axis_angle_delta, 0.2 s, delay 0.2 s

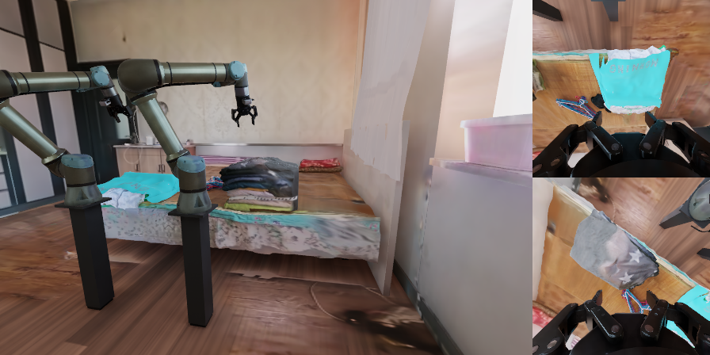R 401 -436 498, 35 0 -94, -54 82 -20, 87. L 374 351 524, 45 -1 -89, 2 100 -1, 88. Camera -887 -803 438, 97 18 -18, 19 -98 0

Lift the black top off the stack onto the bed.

right position: 1.3 -4.7 -1.9; rotation: -0.34 0.18 0.92 22.7
